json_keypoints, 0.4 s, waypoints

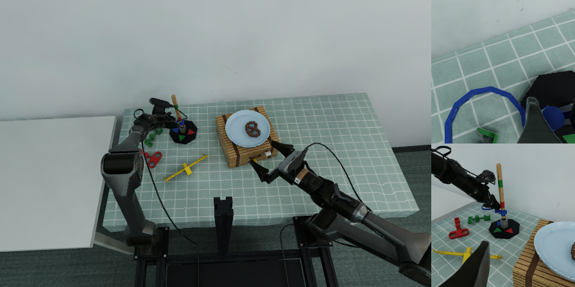R 204 -115 264, 75 64 -13, 64 -76 -8, 100. L 489 227 96, 62 -28 -74, -41 -91 0, 31. Camera -155 49 981, 50 -1 -87, -7 -100 -2
{"right": {"points": [113.8, -192.7, 278.6, 165.9, -69.5, 268.6, 242.6, -161.1, 258.6]}, "left": {"points": [414.8, 261.0, 184.4, 478.3, 204.4, 96.0, 499.1, 250.5, 96.0]}}

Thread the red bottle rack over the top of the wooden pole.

{"right": {"points": [113.8, -192.8, 278.6, 165.7, -69.6, 268.6, 242.5, -160.9, 258.6]}, "left": {"points": [382.6, 272.1, 210.6, 447.3, 219.0, 120.7, 467.3, 266.7, 121.9]}}
